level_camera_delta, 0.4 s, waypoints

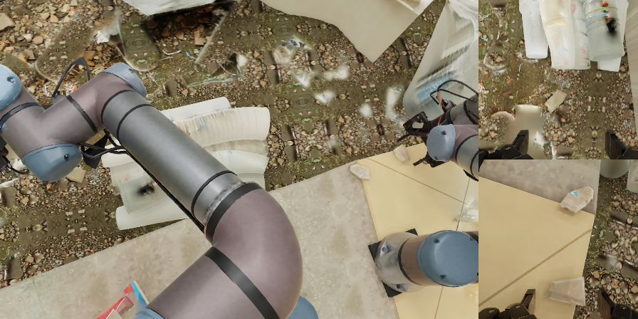R 644 1054 340, -26 95 -16, -53 0 85, 71. L -265 957 276, 0 100 0, 25 0 -97, 87. Camera 1251, 16 95 27, 99 -16 0

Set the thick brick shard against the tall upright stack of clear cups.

R497512497499500500501 L500500500500500500501
